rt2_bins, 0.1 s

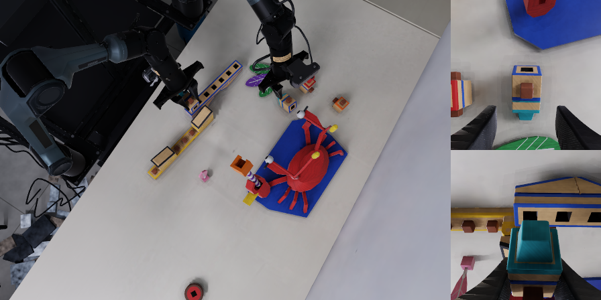R 192 22 109, 47 -8 -88, 18 98 1, 31. L 397 212 88, 38 -12 -92, -31 -95 0, 51. Camera 453 -195 964, -12 18 -98, 84 55 0

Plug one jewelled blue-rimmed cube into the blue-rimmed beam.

0 127 128 126 128 128 129 255 128 128 128 128 128 128 123
